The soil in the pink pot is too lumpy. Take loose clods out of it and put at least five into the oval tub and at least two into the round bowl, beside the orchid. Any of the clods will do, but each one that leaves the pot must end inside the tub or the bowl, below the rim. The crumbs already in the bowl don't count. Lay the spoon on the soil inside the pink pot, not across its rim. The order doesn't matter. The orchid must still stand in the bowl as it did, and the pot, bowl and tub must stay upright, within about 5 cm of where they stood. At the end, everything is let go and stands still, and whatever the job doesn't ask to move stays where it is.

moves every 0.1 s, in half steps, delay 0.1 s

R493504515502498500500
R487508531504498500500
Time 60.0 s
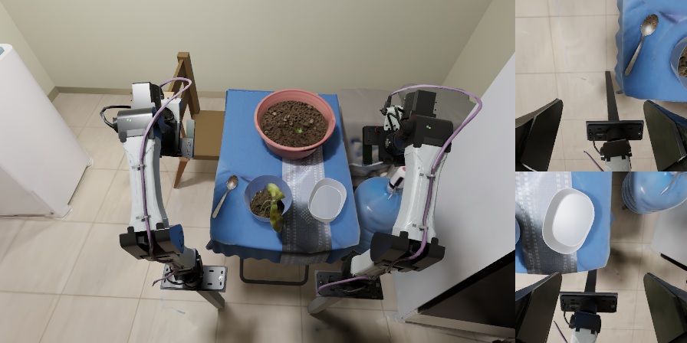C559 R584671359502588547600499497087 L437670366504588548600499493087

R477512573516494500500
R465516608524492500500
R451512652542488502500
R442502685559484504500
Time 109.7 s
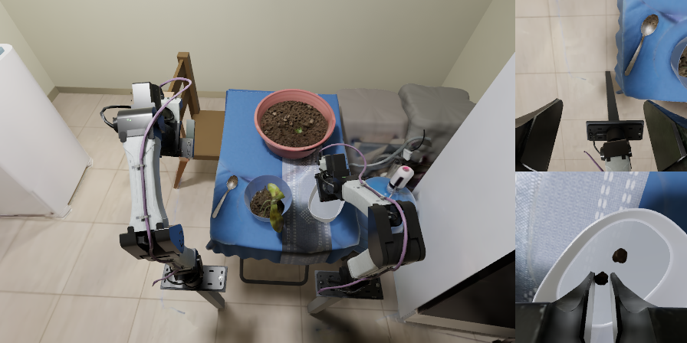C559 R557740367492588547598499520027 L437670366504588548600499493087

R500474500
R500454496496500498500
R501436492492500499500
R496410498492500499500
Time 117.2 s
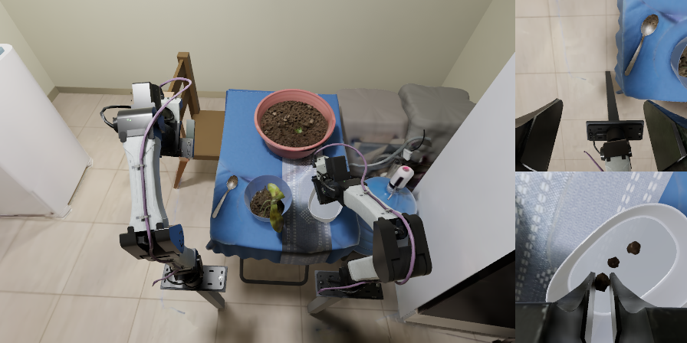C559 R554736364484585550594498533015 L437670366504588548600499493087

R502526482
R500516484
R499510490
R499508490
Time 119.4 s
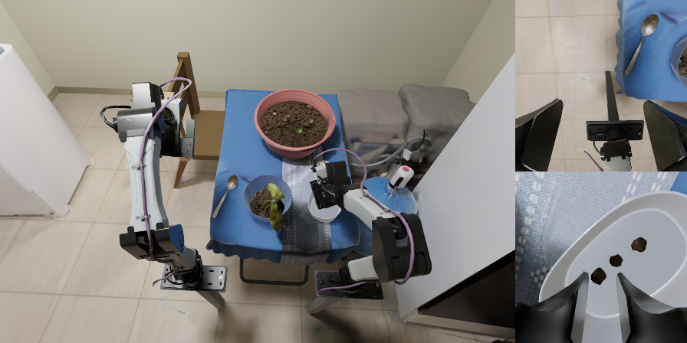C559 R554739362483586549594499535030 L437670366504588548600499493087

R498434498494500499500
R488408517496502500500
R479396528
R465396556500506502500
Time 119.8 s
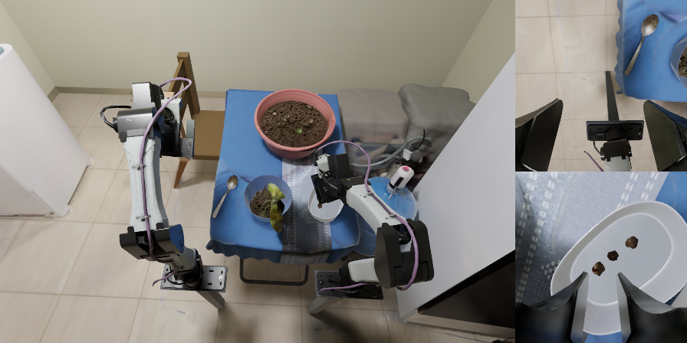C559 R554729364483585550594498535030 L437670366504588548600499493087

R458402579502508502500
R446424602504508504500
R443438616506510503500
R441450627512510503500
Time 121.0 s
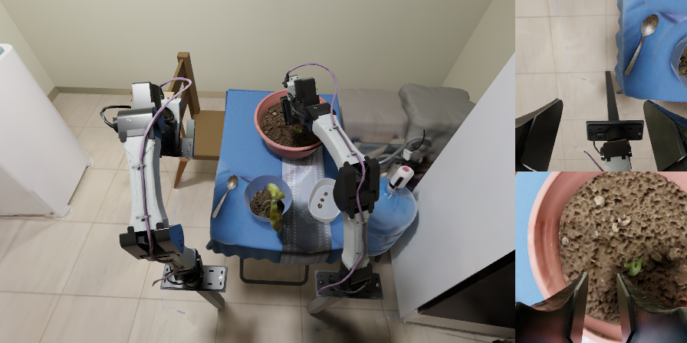C559 R524699432474562574594499534030 L437670366504588548600499493087

R456568579504508502500
R474584537494508499500
R482588518490506497500
R485582510490506497500
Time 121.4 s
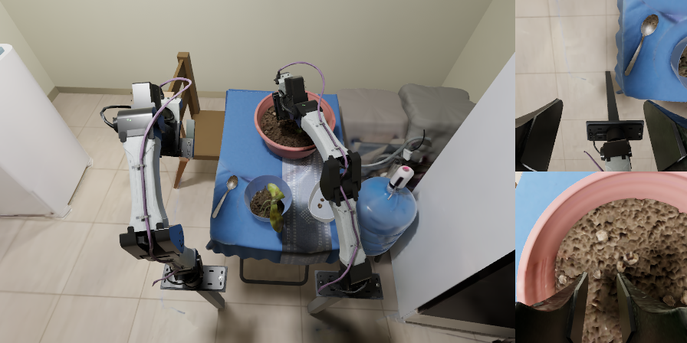C559 R519708443474561575594499534030 L437670366504588548600499493087

R485574510492506497500
R485570508492506497500
R485568508492506497500
R487560507494506497500
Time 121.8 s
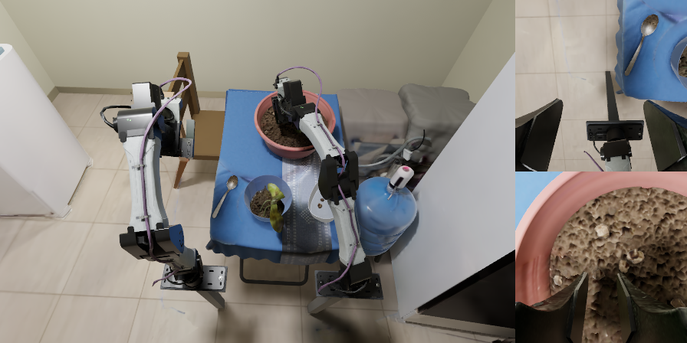C559 R519714443475564573594499534030 L437670366504588548600499493087

R486554505494506497500
R490550503494506497500
R494550501492504497500
R494550501492504497500
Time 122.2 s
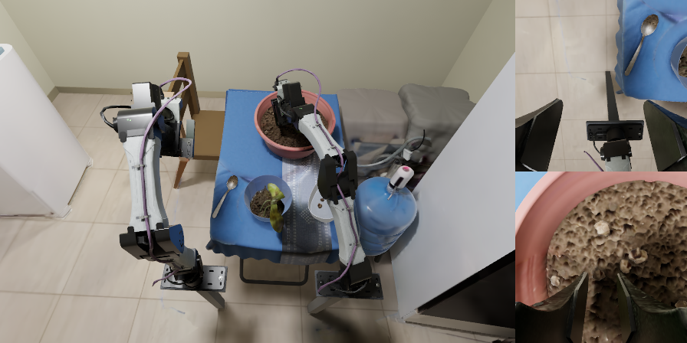C559 R519716443475565572594499534030 L437670366504588548600499493087

R494550501492504497500
R494548501492504497500
R494548501492504497500
R494540501494504497500
R494518501
R494496503
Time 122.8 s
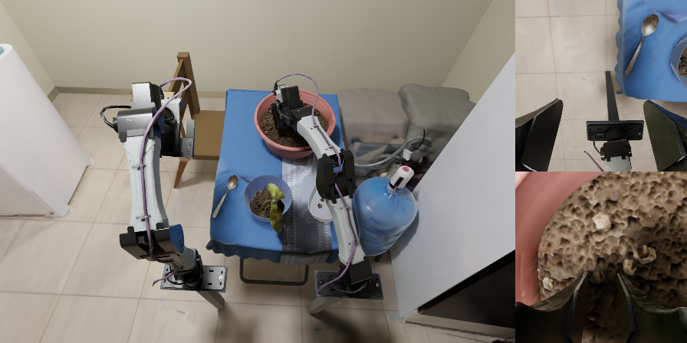C559 R519723443476568569594499533030 L437670366504588548600499493087

R494498501
R498498500
hold
hold
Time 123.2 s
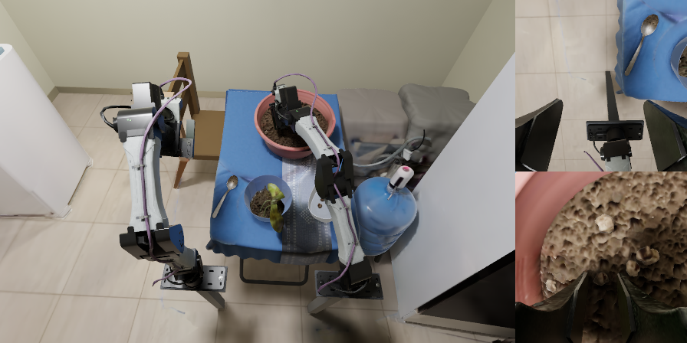C559 R518723443477568570595499532030 L437670366504588548600499493087

hold
R500498500500500500469
R500498500500500500469
R500498500500500500485
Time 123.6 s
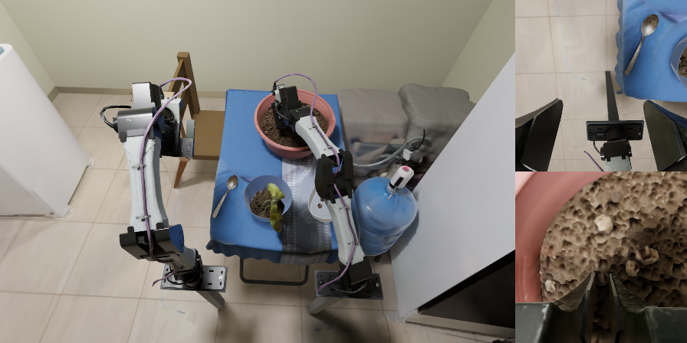C559 R518723443478568570595498532014 L437670366504588548600499493087

R500498500500500500487
R500486500500500500487
R500474500500500500487
R503454490
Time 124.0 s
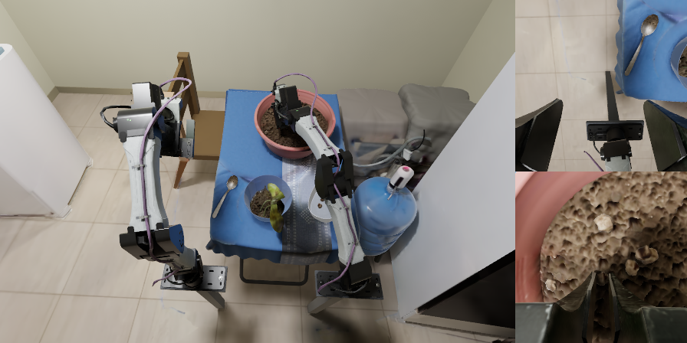C559 R518722443478568570595498532013 L437670366504588548600499493087

R510444477496498498490
R526438441485490495490
R539412414483484496490
R558404378479474494490
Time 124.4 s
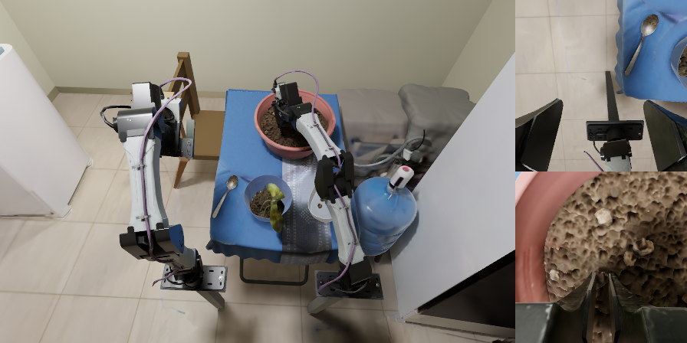C559 R519719440479572566595498532013 L437670366504588548600499493087

R569396348477466492490
R586412340477462492490
R590440340475462490490
R588476340471460487490
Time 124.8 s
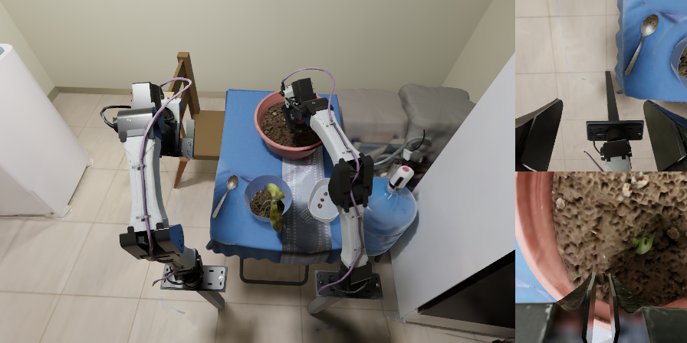C559 R529707420476580555590498543013 L437670366504588548600499493087

R584496341468460485490
R579510347473460487490
R579514351475462487490
R577522364483464488490
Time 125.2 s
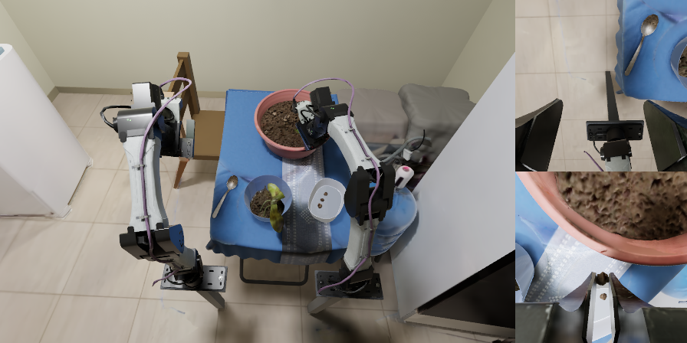C559 R543709398477590537583499555013 L437670366504588548600499493087

R574530374487466487490
R567550393493472491490
R564562413501476492490
R550574437508484497490
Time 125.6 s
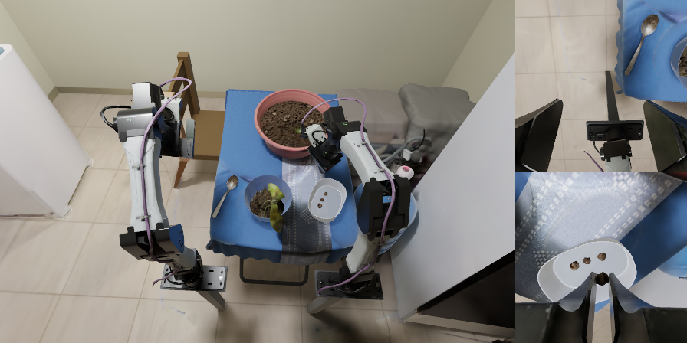C559 R554717379481595524577499564013 L437670366504588548600499493087

R538576456514490501490
R524568475514494503490
R517560486513494505490
R510544495511496505490
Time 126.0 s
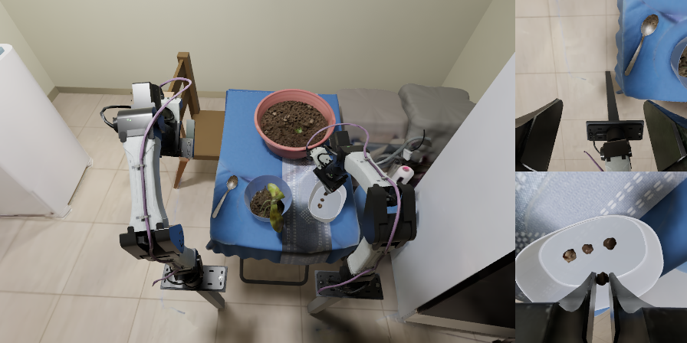C559 R560732368482596520575500566013 L437670366504588548600499493087

R505538491507496505490
R506530483500496502490
R507528473496498498490
R508522475494498499490
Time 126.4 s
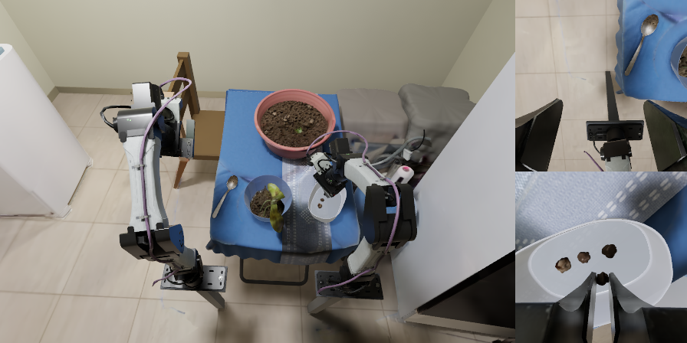C559 R561738368483596522575499566013 L437670366504588548600499493087

R508518477494498499490
R506512481
R506512481
R504512481
R504512481
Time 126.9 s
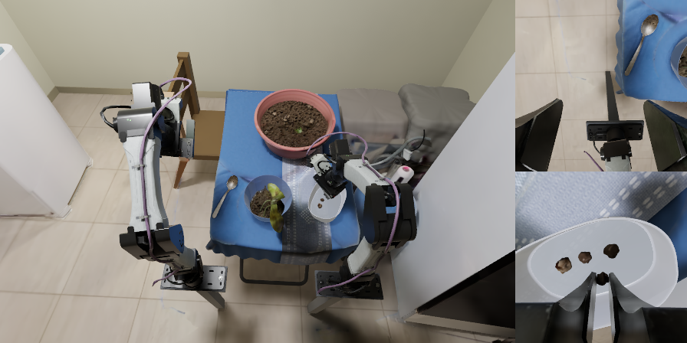C559 R561739367483596521575499566013 L437670366504588548600499493087

R504510483
R503504490
R504500496
hold
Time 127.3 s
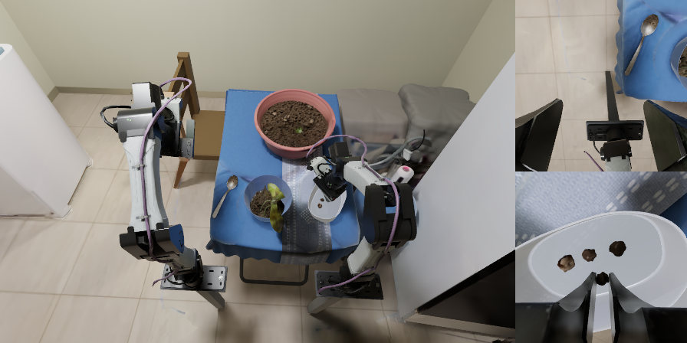C559 R561741365483597519575500566013 L437670366504588548600499493087

R502496500
R500496502
R498496502
R500496502
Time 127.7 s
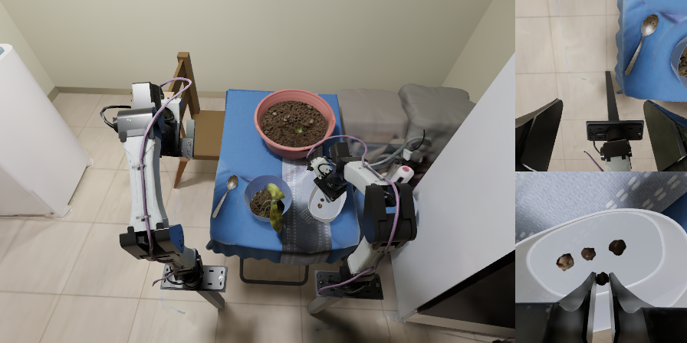C559 R562741364483597519574500567013 L437670366504588548600499493087

R500496502
R500496502
R498496502
R498496502
R500494502502500500523
R500494502502500500523
R500484500502500500520
R498472500
R498448500498502502500
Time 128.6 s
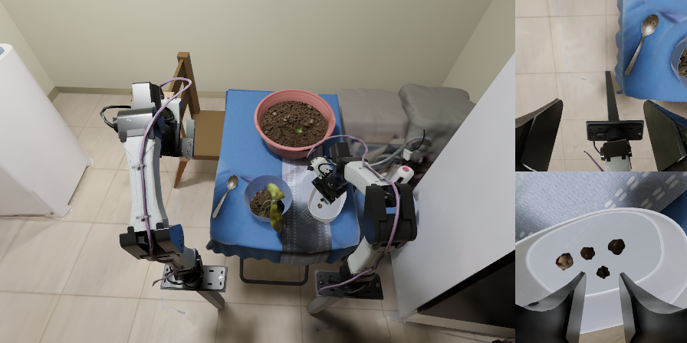C559 R562740365483597519575500567035 L437670366504588548600499493087

R496426498496504502500
R490400519499526508500
R485384534503548514500
R482378580520578518500
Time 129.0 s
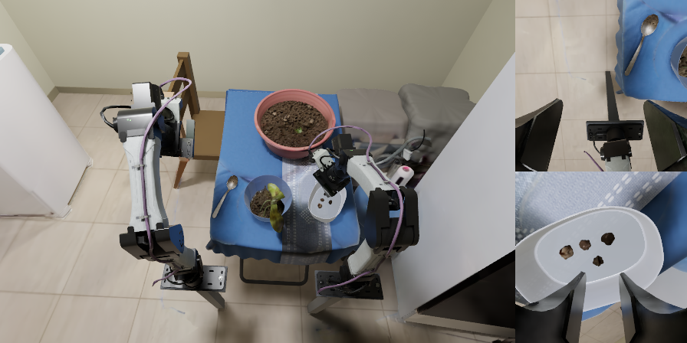C559 R562729369483596524577498564035 L437670366504588548600499493087

R480376619534600523500
R485386646546612521500
R489398666556618516500
R488420678561616510500
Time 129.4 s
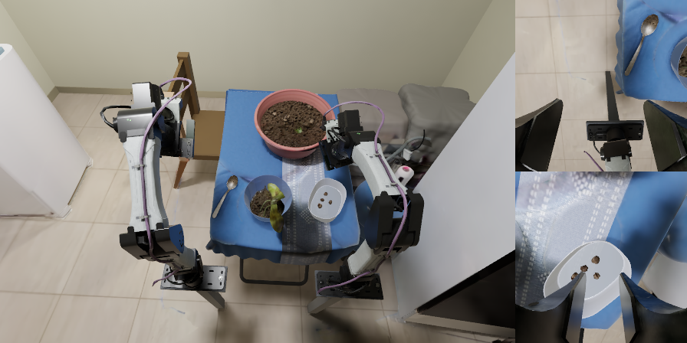C559 R560709385490587548597497525035 L437670366504588548600499493087

R486438682563614506500
R477446707569606505500
R467444732577598502500
R455474726566572501500
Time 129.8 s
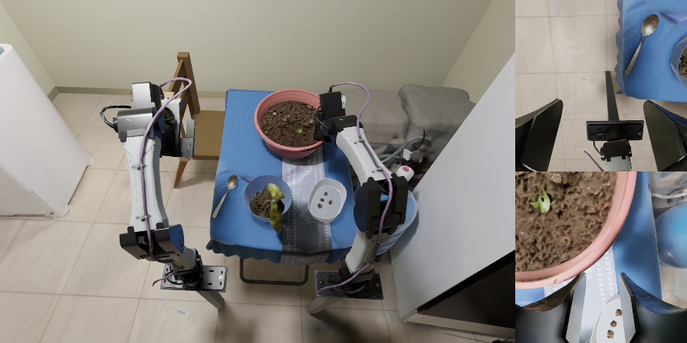C559 R556700412518571568597497477035 L437670366504588548600499493087

R448506698551550503500
R461544633526528501500
R473566589510512501500
R484580542498506498500
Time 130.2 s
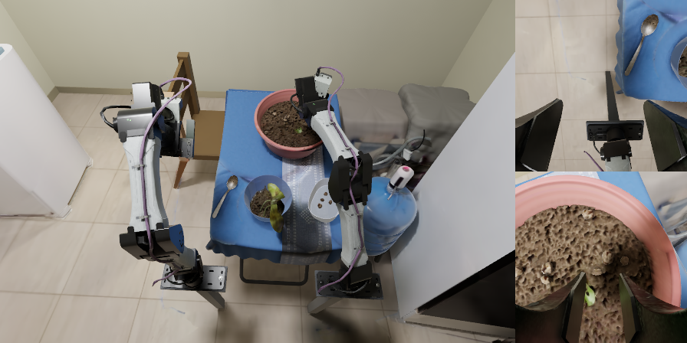C559 R549703440533556576590503458035 L437670366504588548600499493087

R488584523494506497500
R489576515494506497500
R489568515496506496500
R491558513498506498500
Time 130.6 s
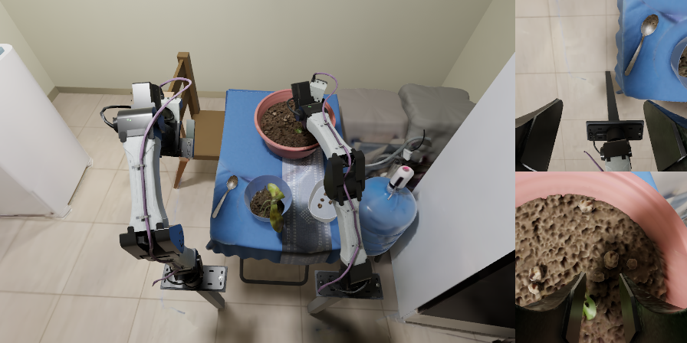C559 R549713442535560572590500457035 L437670366504588548600499493087

R491548513500506498500
R491540513
R491542511500506498500
R491546509496502500500
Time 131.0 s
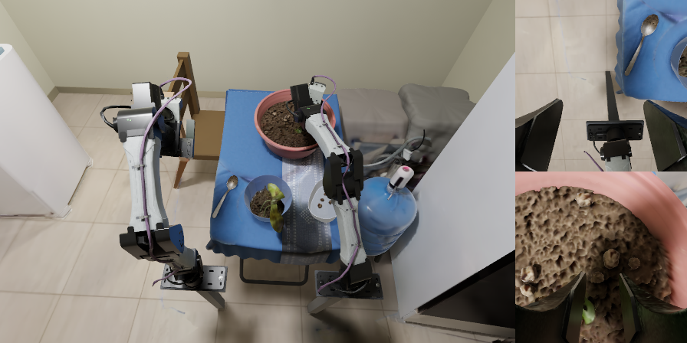C559 R549716442535561571590498457035 L437670366504588548600499493087

R490552505492500501500
R490544505
R488538505
R487534507
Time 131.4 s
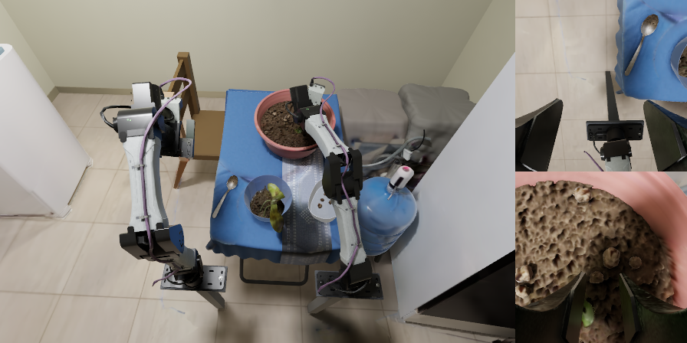C559 R549719442535562570590497457035 L437670366504588548600499493087

R485534508
R485532508
R486534505
R490530505
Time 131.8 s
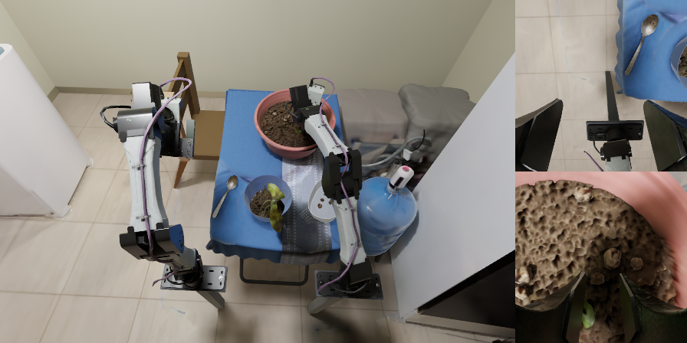C559 R549719442535562570590497457035 L437670366504588548600499493087

R492518503
R492504503
R494500501
R494500499
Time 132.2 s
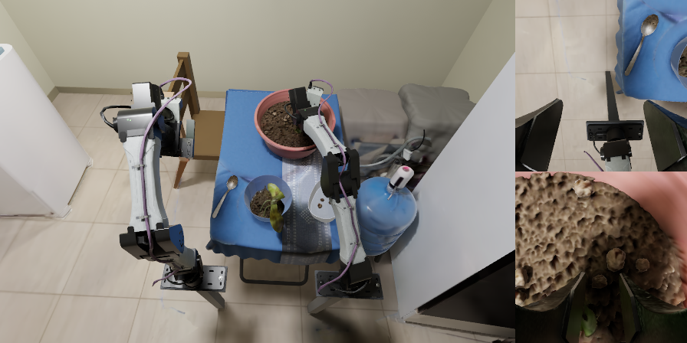C559 R548723443535563569590496457035 L437670366504588548600499493087

R496500498
R496500498
hold
hold
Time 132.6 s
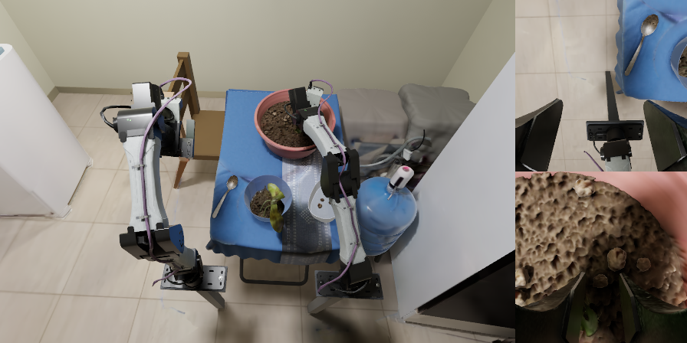C559 R548723443535563569590497457035 L437670366504588548600499493087

hold
hold
hold
hold
R500500500500500500464
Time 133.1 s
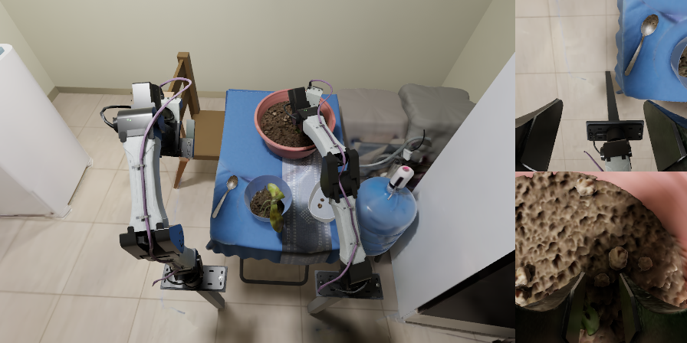C559 R548723443535563569590497457035 L437670366504588548600499493087

R500500500500500500464
R500500500500500500482
R500500500500500500487
R500488500500500500487
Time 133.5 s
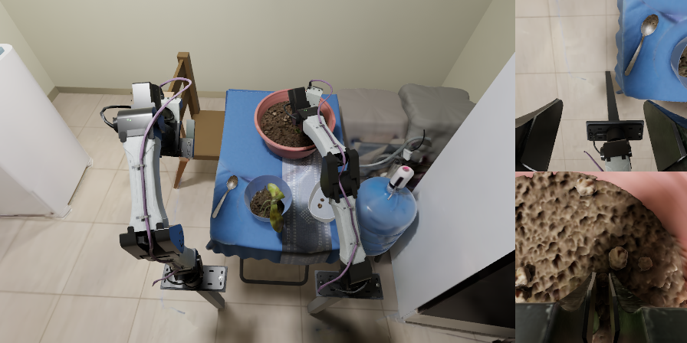C559 R548723443535564569590497457013 L437670366504588548600499493087

R500476500500500500487
R503454490
R506432479498500500490
R515414448496506500490
R523386425498510504490
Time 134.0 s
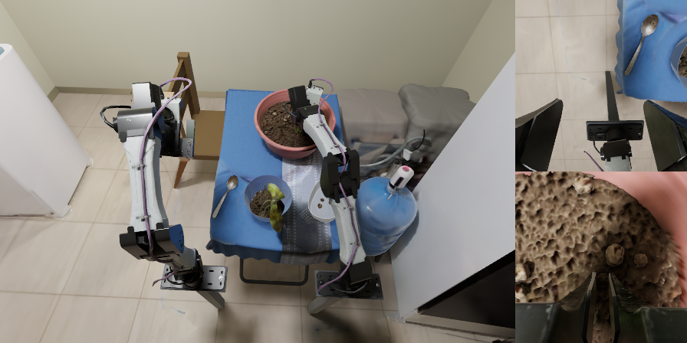C559 R548721441535565567590495457013 L437670366504588548600499493087

R533372390503514506490
R545370365505518508490
R553400350505522508490
R555432350503522508490
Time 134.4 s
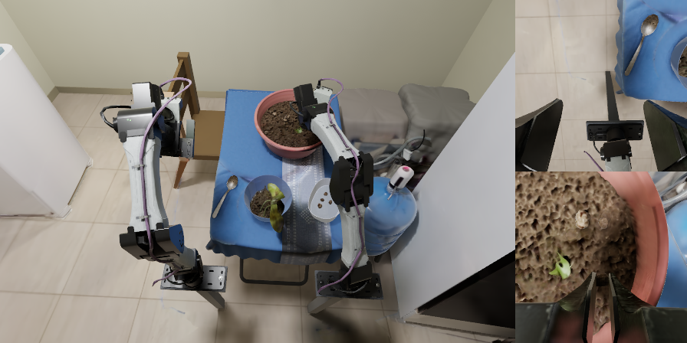C559 R552709425537569562588496453013 L437670366504588548600499493087

R557470351499522506490
R560488359501522506490
R557504372505522508490
R553510384511520509490
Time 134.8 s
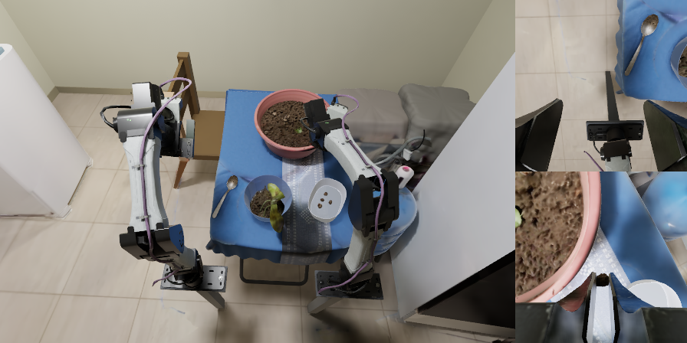C559 R558708399538574555584496447013 L437670366504588548600499493087

R547526405515518511490
R544544417517516510490
R536558440517512508490
R528566459517508508490
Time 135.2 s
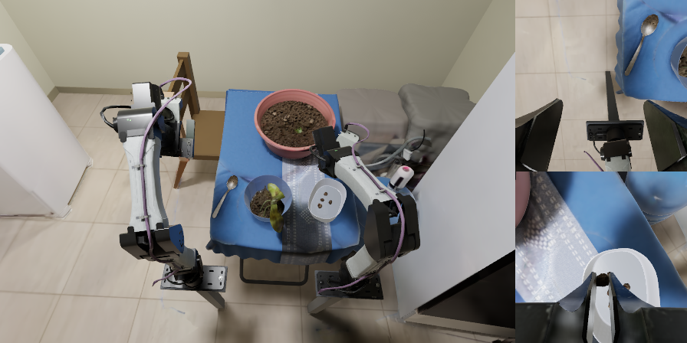C559 R565718379540576551581497441013 L437670366504588548600499493087

R518558484517506506490
R516552496517506504490
R511534507514504503490
R511530507512504503490
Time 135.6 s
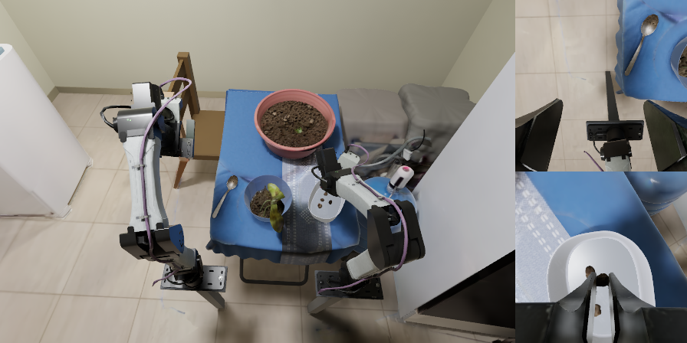C559 R567732371540577550580497440013 L437670366504588548600499493087

R508524501504502502490
R505528491496500500490
R505518493
R506510495
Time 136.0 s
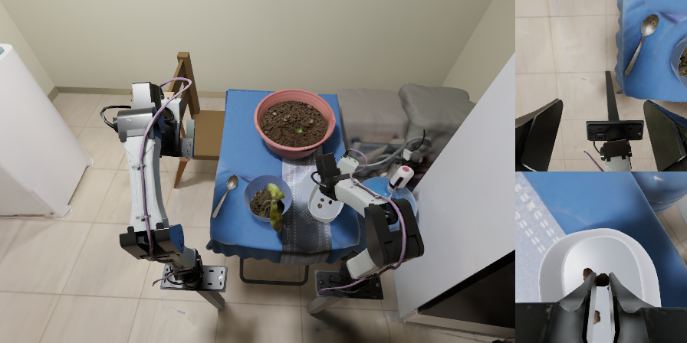C559 R567736370539577550580498441013 L437670366504588548600499493087

R506504497
R508504497
R508504497
R508504497
R506500499
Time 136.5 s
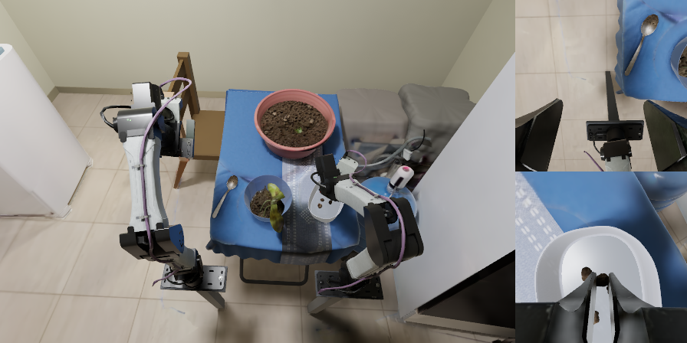C559 R567737370539577550580497441013 L437670366504588548600499493087

R506498501
R504498502
R504498502
hold
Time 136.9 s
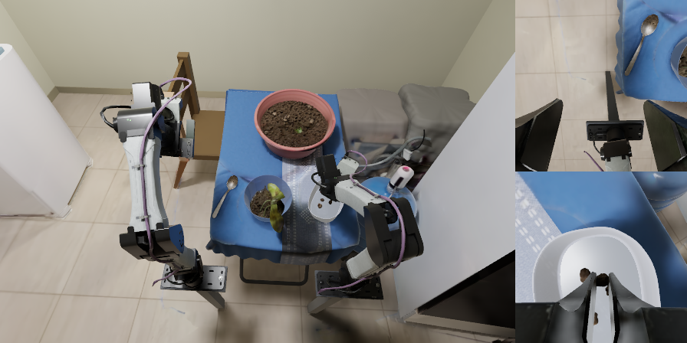C559 R568737370540577550580498440013 L437670366504588548600499493087

hold
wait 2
R500498500500498500514 L506514495502502500460
R500496500500498500513 L513526493502504500460
R500488500500498500512 L526548495510508499461
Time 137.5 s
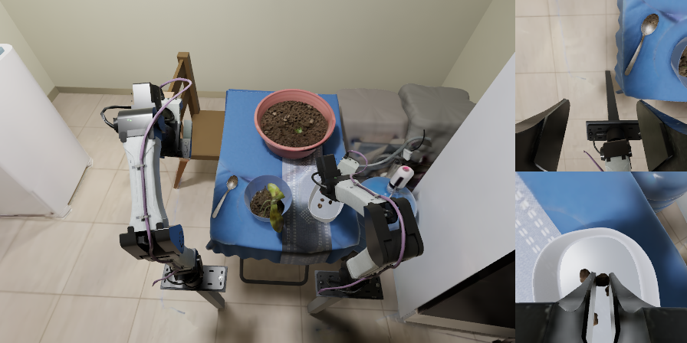C559 R568737370540577550580498440019 L437672365504589546600499493060

R500480500 L539554504524514500484
R501460494498498498500 L556570516540524498490
R505440485494496497500 L570574531554534495500
R505414473486478499500 L579578542561542492500
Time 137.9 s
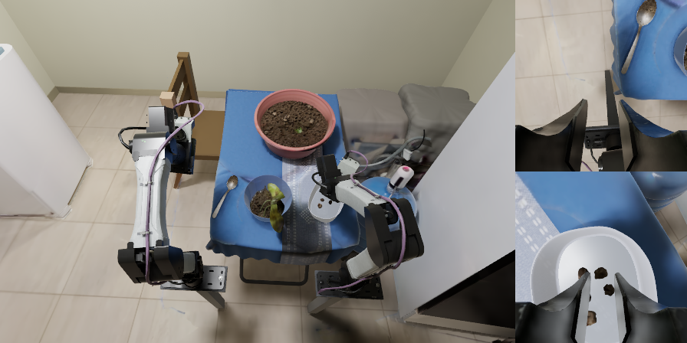C559 R568736369540578549580497440025 L444686361509587548599499484033

R506402463478462502500 L580574552565546491500
R510390445470440505500 L573582547559542490500
R509388433465422508500 L568590539551538489500
R510388439473428509500 L556590533537528490500
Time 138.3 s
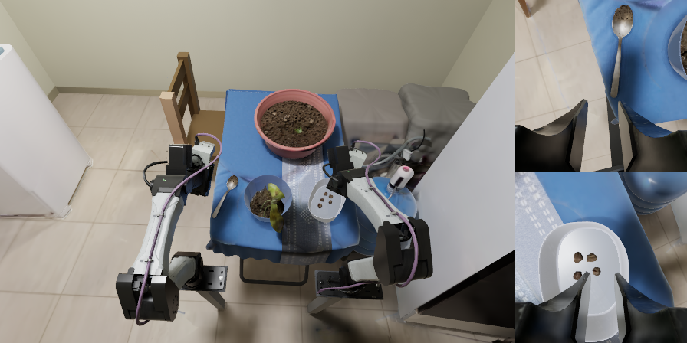C559 R571721366530581550588496454025 L454708360522577560594500465033

R507392451481438508500 L545586530529518493500
R503408466487454507500 L533568529521510494500
R502418476492468505500 L523560524514504495500
R499430492500482504500 L510548515504498498500
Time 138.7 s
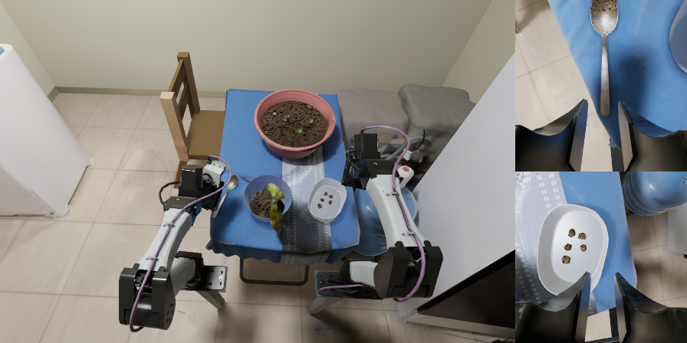C559 R574705363515585551597497476025 L459726359529573561590500457033

R499438506506492501500 L500546502496496500500
R495456507506496501500 L498526502
R494470503 L498512504
R494482497 L499504508
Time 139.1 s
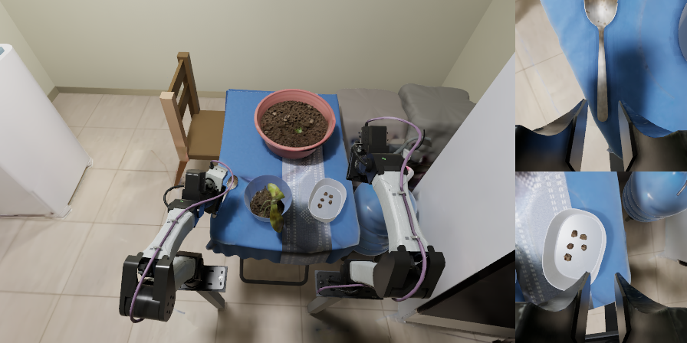C559 R575698364514583554598497479025 L460733358529575559590498457033

R494484497 L499502508
R494484499 L499504506
R494482499 L499504506
R494484499 L500504504
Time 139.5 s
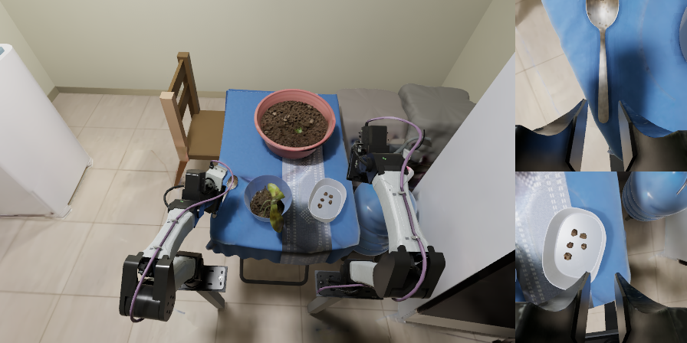C559 R575697364514583554598497479025 L460733359529575560590499457033

R496490498 L500502504
R498498498
hold
hold
